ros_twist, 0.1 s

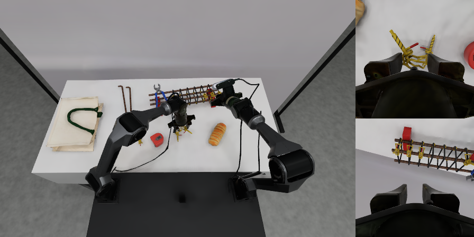R 381 -213 297, 75 12 -65, -26 96 -13, 24. L 312 -38 104, 0 -13 -99, -30 94 -13, 43. Camera -161 3 1003, 51 -1 -86, -1 -100 1

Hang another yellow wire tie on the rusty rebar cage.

right_twist: {linear: {x: -0.020, y: 0.053, z: -0.032}, angular: {x: 0.00, y: -0.24, z: 0.28}}
right_gripper: {position: 0.025}
left_twist: {linear: {x: 0.054, y: 0.051, z: 0.063}, angular: {x: -0.32, y: 0.02, z: 0.21}}
left_gripper: {position: 0.033}
